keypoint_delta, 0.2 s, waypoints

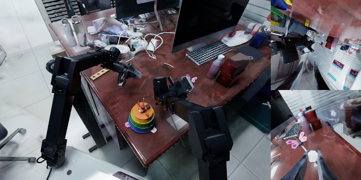R 270 553 489, 87 18 45, 38 34 -86, 21. L 22 521 554, 92 24 -30, 24 25 94, 24. Camera 654, 0 75 66, 100 0 0

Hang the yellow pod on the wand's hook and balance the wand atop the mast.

R508513493517513466500494499 L500500500501501504499498496
